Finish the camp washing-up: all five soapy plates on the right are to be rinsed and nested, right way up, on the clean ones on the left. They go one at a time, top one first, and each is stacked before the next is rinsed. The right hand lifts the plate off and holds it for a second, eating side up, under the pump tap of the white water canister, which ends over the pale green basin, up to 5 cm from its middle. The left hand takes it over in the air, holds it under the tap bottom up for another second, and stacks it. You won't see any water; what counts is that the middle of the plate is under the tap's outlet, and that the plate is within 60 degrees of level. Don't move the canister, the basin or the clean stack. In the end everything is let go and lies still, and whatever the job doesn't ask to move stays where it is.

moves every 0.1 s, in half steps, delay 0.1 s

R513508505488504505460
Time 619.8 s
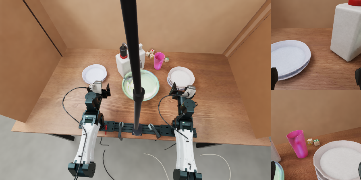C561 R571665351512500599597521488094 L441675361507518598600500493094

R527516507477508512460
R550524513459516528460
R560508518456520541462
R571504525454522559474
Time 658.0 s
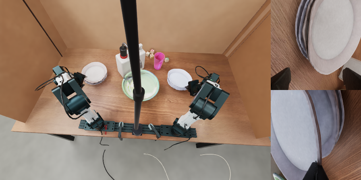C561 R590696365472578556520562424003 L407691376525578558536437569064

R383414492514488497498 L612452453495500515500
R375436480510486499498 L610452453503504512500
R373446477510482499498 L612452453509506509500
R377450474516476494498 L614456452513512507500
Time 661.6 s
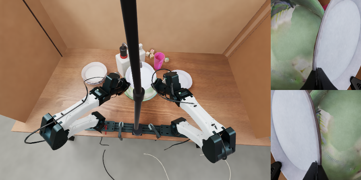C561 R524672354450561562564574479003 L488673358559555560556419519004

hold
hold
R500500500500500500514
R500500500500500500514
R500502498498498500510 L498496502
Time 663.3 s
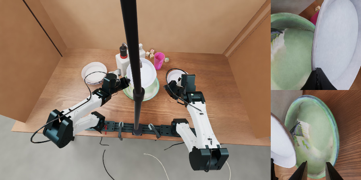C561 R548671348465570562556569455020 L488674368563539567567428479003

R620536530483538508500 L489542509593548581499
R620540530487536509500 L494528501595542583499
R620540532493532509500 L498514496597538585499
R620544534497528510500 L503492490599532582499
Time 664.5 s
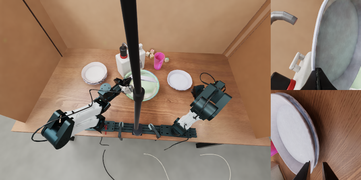C561 R605704360484575564515566427016 L493658359571495570540585466003

R516536517506502503500 L496482482559484546499
R507522505 L495496490535488533499
R498516498499502508500 L496502496520492520499
R498512496499502506500 L498510500507494511499
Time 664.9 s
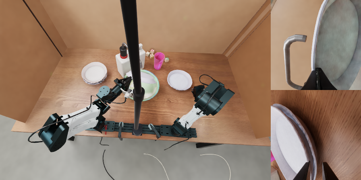C561 R608708364485573567516569429016 L494653356569488571522597495003

R498510496499502506500 L500512500503496506499
R498510496499504506500 L500512500
R500508496499502506500 L500512500
R500508496 L500508498
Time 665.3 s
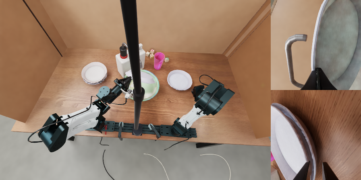C561 R608708363484573567516569429016 L493653356568488572519598498003

R500504498
R502502498
hold
hold
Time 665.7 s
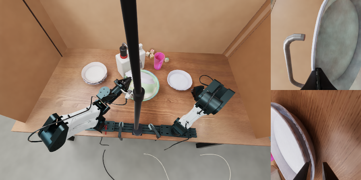C561 R608709363483572567514569429016 L493654356568488572519598498003

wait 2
R488500505500496500500
R477500512500492500500
R468500517500488500500
R460500520500486500500
R458500520500486500500 L480496502498502496498
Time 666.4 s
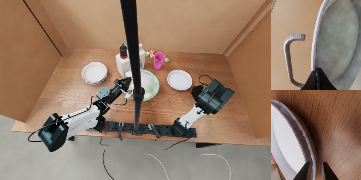C561 R606709364482572566516569429016 L493654355568488572519598498003

R462502518500486500500 L458492506495502490498
R463502516500488500500 L425484510492502485498
R463500516500488498500 L408476507490504481498
R467500513500488498500 L394472503486502477498
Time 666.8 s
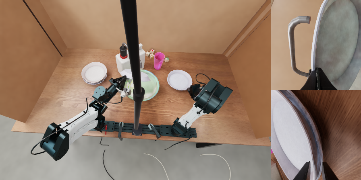C561 R601709367477572565520569430016 L483653359563486577523597498003

R473500511500490498500 L391470497481502476498
R481502508500494498500 L389476499469496473498
R482504506 L391472499463492468498
R486506503498496500500 L392472505453488452498
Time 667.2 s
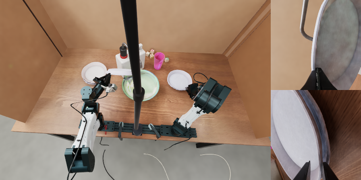C561 R598710368475573564522569431016 L459652363549491587536593490003

R490506501 L393480511446482441498
R490506503 L399504518436480426498
R490504503 L402516524436476420498
R492504503 L410520527439472416498
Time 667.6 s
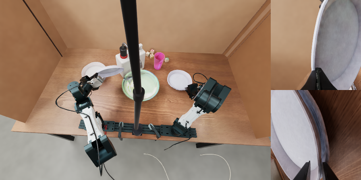C561 R597710368475573564522569430016 L438655367532510594566569470003

R492504503 L412522529441468413498
R492504503 L420522528443466411498
R492502503 L421524530443462411498
R492502503500498498484 L425522532445456411498
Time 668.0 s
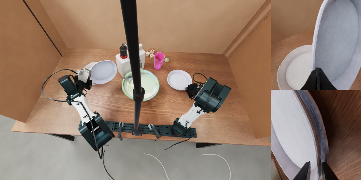C561 R597710368474573563522568430016 L424665372526534590593517467003

R496502502500498498484 L425522534445454413498
L429522537443450413498
R502502498 L432520541443446413499
R502502498 L438524542443442417499
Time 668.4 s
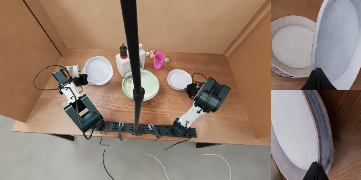C561 R596710369473572564523569431003 L413674378528554580593463493003

R502502498 L442530546443440417499
R502502498 L452536545446442427498
L458538544449446433498
L473538535461456450498
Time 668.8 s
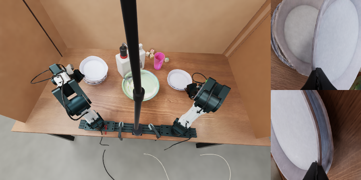C561 R596710369473572564523569431003 L404684383531568567567435536003

L479538530472466463499
L488532519486478477498
L490528519497488488498
L495524513501494494498
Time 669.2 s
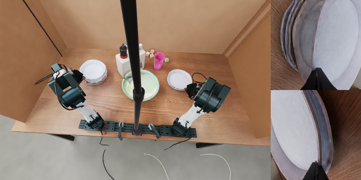C561 R596710369473572564523569431002 L401693386532573561547432556003

L504534504499498492498
L510540497495498490498
L510536497495500490498
L508526497497500492499
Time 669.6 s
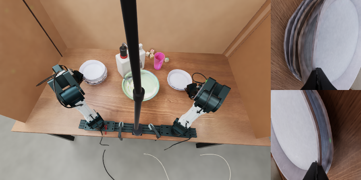C561 R596710369473572564523569431002 L400698388531572562546432556003

L508520497499500494499
L508512497499500494499
L508508497499500492499
L506506499499500492499
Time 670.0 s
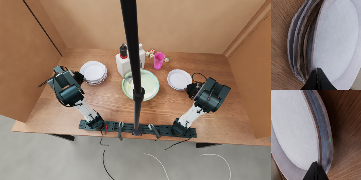C561 R596710369473572564523569431002 L400700387531572562546432557003

L506506499499500494499
L506506499499502494499
L506504499499502494499
L506502499
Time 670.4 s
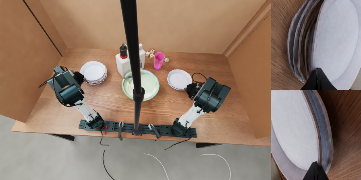C561 R596710369473572564523569431002 L400700388531572562545431557003

hold
hold
hold
hold
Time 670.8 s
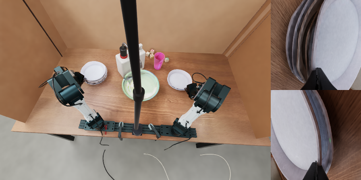C561 R596710369473572564523569431002 L401701388533571562544431557003

hold
hold
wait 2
L496500500500500502514
L496500500500500502513
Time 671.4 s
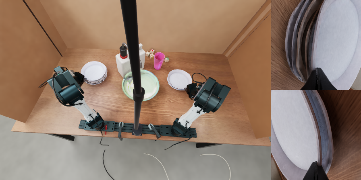C561 R596710369473572564523569431002 L402701387533571562544430557004

L496498502500500502508
L496496502
L494496503
L494496503
R502494498 L490496501502498502500
R502486498 L484496498502496502500
R502474498 L473494495502492502508
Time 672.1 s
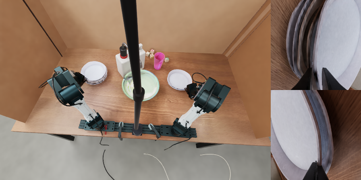C561 R596710368474573563523569431002 L402701387534572561544430557015

R502462498 L463494488500488502508
R504448502 L462472482498486502540
R505436508508498499498 L468452477496484502540
R497416514512498499498 L505430467493484509523
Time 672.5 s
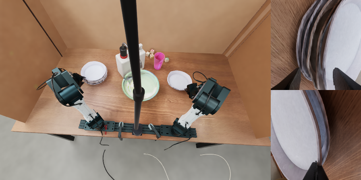C561 R595708365473576559521564426002 L399701384532573561540431561050

R488400519516496500498 L538414460489482513505
R454388523521496504498 L576418452489484515500
R424386520521496508498 L607446445485488512500
R391396511519490512498 L618468438485490508500
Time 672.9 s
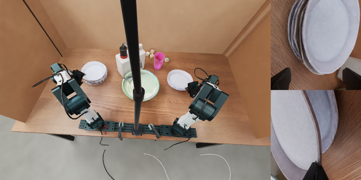C561 R591698363474577558521563425003 L406686378524576560542436564063

R375414499518488514498 L616474438489492507500
R366434485515484513498 L614474438497496506500
R365442479515480511498 L615474440503498506500
R369446479519474504498 L615478440506504503500
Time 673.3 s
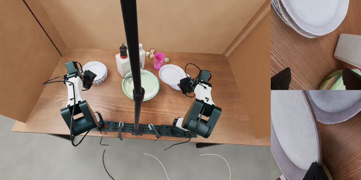C561 R571685363468573560527568432003 L428678370523578558550439562063

R373450479520468500498 L613480440510508499500
R375458476523464494498 L609482441512514495500
R379462476525462491498 L609484441513518491500
R385464477529464489498 L609486443515522486500
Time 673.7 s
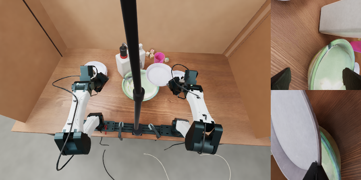C561 R550678358460569560543572445003 L451670361533571562559433546063

R392466481529466491498 L609486447514522482500
R406472481525470493498 L598488458514520480500
R420476484524476496498 L587496463508516479500
R438480488520482498498 L566512481502508484500
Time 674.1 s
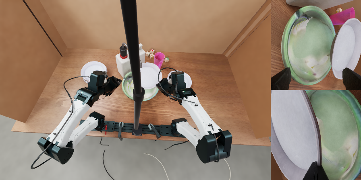C561 R532674355453564560557575466003 L473664352553559561559423522063

R449480491516484500498 L554522497499502488500
R469484495510490503498 L533538513495496494500
R482486498509492505498 L524550522492492499500
R488486499507494507498 L517552524492492501500
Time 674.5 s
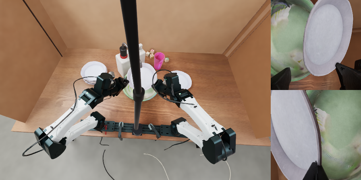C561 R525673353451562561562574474003 L483663352562552559555418516063

R486486499505494508498 L516548522494492503500
R486484499505494508498 L512544519494494503495
R484484498505492508498 L510540515494494503495
R486488497505492508498 L505532510496494500479
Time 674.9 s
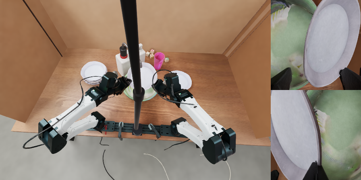C561 R525673354451561562561575474003 L487668356561553559555418517061

R487492495503494506498 L501528506496494500481
R491498495500494504498 L498524500496496500491
R496500496 L496522498496496502500
L494520497
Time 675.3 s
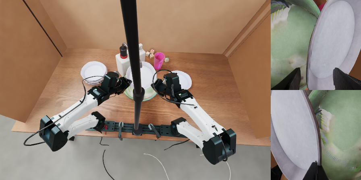C561 R524672353449559562560577477003 L488669358561553559555418518041

L494518497
L496518496
L494518497
L496516498
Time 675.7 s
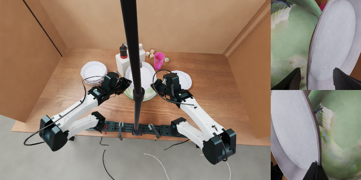C561 R523672353447559561560577478003 L488670357560554559555419518041

L496508500
L500502500
hold
hold
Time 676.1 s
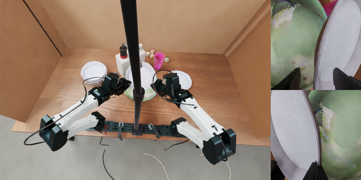C561 R523672353447559561560577478003 L487672357559555559556419520041

hold
hold
L500500500500500500460
L500500500500500500460
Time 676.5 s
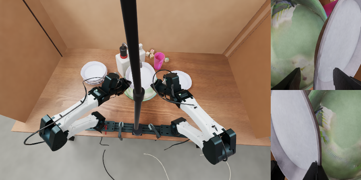C561 R523672353447559561560577478003 L487672357559555559555419520029

L500500500500500500484
hold
hold
hold
R500500500500502500514
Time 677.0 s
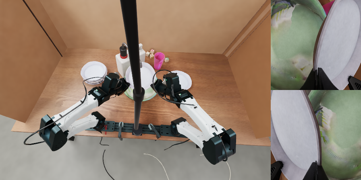C561 R523672353447559561560577478002 L488672357559555559556419519004

R500500500500502500514
R500502500498502498510
hold
hold
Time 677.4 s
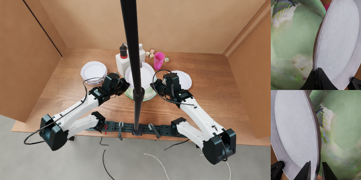C561 R523671353447558562560577478015 L488673357559556559555419521004

hold
R509492491498502500514
R516484482498502500514
R536464474500504500507 L501504508515510507497
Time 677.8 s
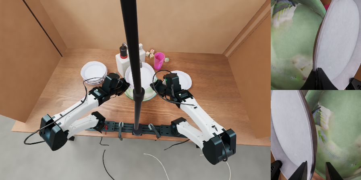C561 R524673352448561560561576476026 L488673357558556559555419521004

R553448470502506502500 L502510518527518513497
R583456486498518500500 L503518528549532527497
R602470498492526501500 L500526536564540540497
R614500513486534501486 L495534535578548556497
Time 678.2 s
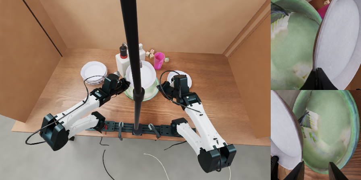C561 R537670347457566562558573463029 L488673361560548564560420503004

R615520523482534502486 L493540531585552568497
R611536529482532506494 L492534525590550577497
R614542531483532508500 L494528521595548581497
R612544531489528509500 L497512510597546583497
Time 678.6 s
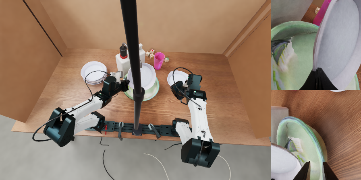C561 R560677350474574561544566439016 L487678368562536570576450459004

R614546533493526509500 L501500506597542585497
R612552531497520510500 L508476495603538582497
R612556531499518512500 L511458489606534578497
R612560531503514512500 L514446478608528576497
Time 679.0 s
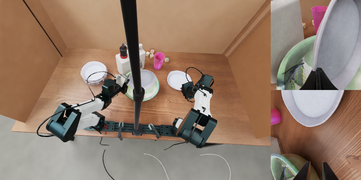C561 R581689354482579559526562425016 L488675369564523573574508433004

R612558533509512511500 L517436470608524576497
R606552536515506507500 L520426462610518573497
R598550536519504504500 L518420458612512571497
R572550535516500502500 L512432461601502568497
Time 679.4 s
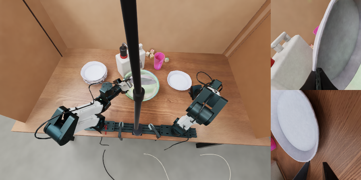C561 R600702358485578561514563424016 L491666363568506573552566446004

R551550531514498501500 L507442465593496563497
R525540528512496501500 L503454474578492552497
R512532523510496501500 L500462480565490544497
R503516514508496503500 L499476488541492530497
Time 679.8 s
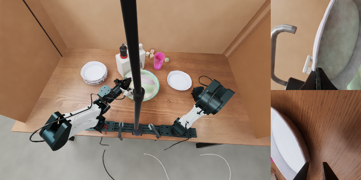C561 R608711362486574565513567427016 L493657357569493572528594482004

R497508506505498506500 L497484494526494515497
R494502505505498506500 L500492496513496509497
R496500504 L502494496506500503497
R494502503504498504500 L502494498
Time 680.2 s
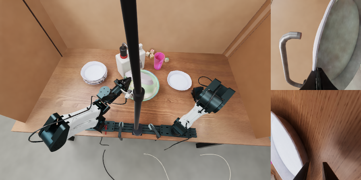C561 R609713363486574566514568428016 L493656356568490573519598496004

R494502503 L502494498
R494502501 L502494498
R496504498 L502494498
R498504498 L502496498
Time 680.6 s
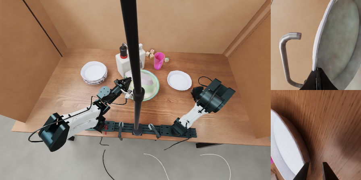C561 R609713364485572567514569429016 L493656356568490573518598496004

R498502498 L502496498
L502496498
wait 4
R490500505500496500500 L482492506498502496497
R481500512498492500500 L465488512495504492497
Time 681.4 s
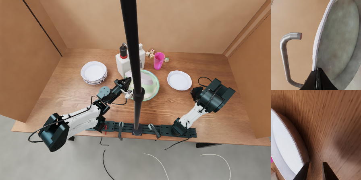C561 R608713364484572567513569429016 L493655356568490572518598497004

R470500517498488500500 L434478521486506485497
R462500522500486500500 L418472522478512480497
R460500522500484500500 L402456520469512475497
R462500520498486500500 L399438512465516469497
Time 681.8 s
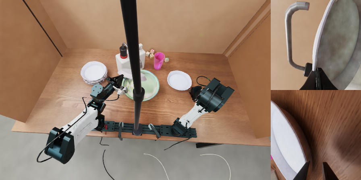C561 R605713365481572567516569430016 L478654362563492577524597491004

R464500518500486500500 L394438509456510460497
R466500518500488500500 L396450504445508453497
R471500513498490500500 L396474506433500438497
R473500513498490500500 L395490513426492429497
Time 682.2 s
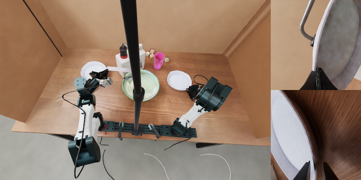C561 R600713368477572565520569430016 L456647367556500583543585471004

R479502508498492500500 L403512516422484419497
R483504508498494500500 L407518519425478415497
R486504505 L414524521429472415497
R488504503 L414530521431466414498
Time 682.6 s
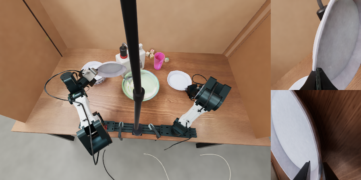C561 R598713369476572565522569431016 L438652371548517586576541450004

R490504503498496500484 L420534522431462414498
R490504503498496500484 L422536522431458416497
R492504503 L422540526429452417497
R498506500 L422538528430448421498
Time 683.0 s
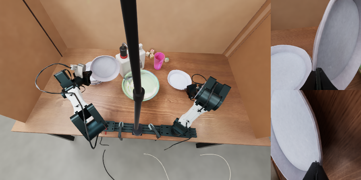C561 R597713369475572565523570432003 L425662375542533584591482462004

R498504500 L423542530428444421498
R498504500 L421542532426442423497
R500504500 L421546536424438427498
L423548538425434431498
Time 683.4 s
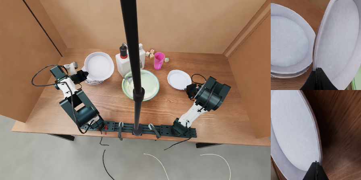C561 R597713369475572565523569432002 L415672380539551576578438502004

L431552537432436441498
L439556534436440446498
L456554527452452461498
L470552523465462471498
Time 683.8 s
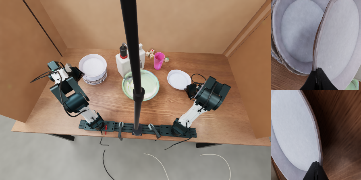C561 R597713370474572564524569432002 L404682385535567565550428548004

L483546514480476484498
L487540511491486491498
L494540505495492494498
L504550498493496493498
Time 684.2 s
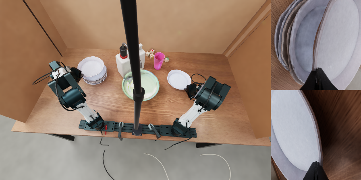C561 R597713370474572564524569432002 L400689388531571563539430559004

L509552491491498491498
L509548491491498491498
L509538493493500493498
L509532493495500492498
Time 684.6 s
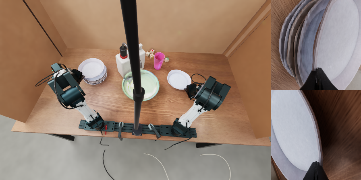C561 R597713370474572564524569432002 L400694388531571563538430560004

L509526493495500492498
L509522493495500492498
L509520493495500492498
L509518493495500492498
